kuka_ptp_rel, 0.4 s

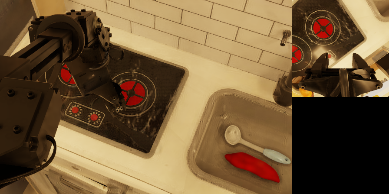R joints 16 7 30 -8 52 -123, 270 57 95, 2 -13 -99, -59 -80 9, 45. Camera 8 -126 632, 46 21 -86, 42 -91 0

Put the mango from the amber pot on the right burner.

PTP_REL {A1 21.31, A2 8.03, A3 -11.14, A4 -3.21, A5 11.03, A6 -8.25}
GRIP(45.1)
